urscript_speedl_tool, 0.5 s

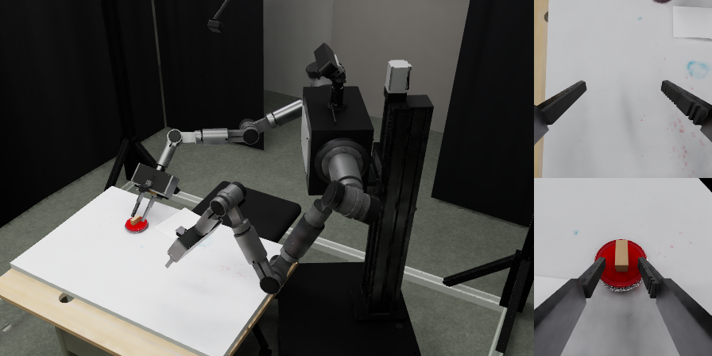R -448 1250 1594, -39 68 -62, -84 1 54, 40. L -263 1174 1303, -45 84 31, 57 0 82, 91. Base. Head 0 45. Camera 1286, 0 56 83, 100 0 0

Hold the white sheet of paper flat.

speedl(in_tool([0.020, -0.001, -0.149, 0.00, -0.01, -0.01]), a=5) # right
rq_move(3) # right
speedl(in_tool([0.000, 0.000, 0.000, 0.00, 0.00, 0.00]), a=5) # left
rq_move(0) # left
set_base([0.000, 0.000, 0.000])
set_head([0.00, 0.00])
